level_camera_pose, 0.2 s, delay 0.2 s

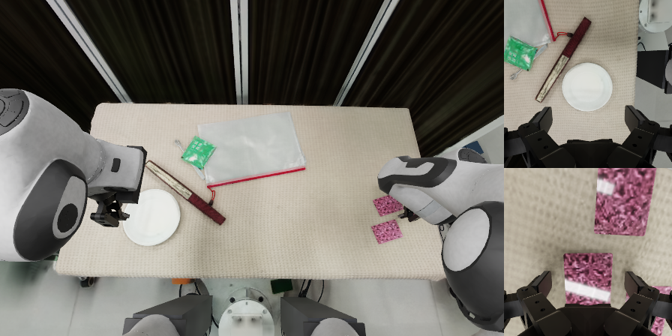R 475 857 214, -2 100 -3, 29 -2 -96, 85. L -254 557 155, -1 100 3, -4 3 -100, 85. Camera 874, 1 93 36, 100 -1 0
R619714304498600497529498404085 L437639289499600503496503400085

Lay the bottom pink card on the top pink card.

R619715303500600500529500404085
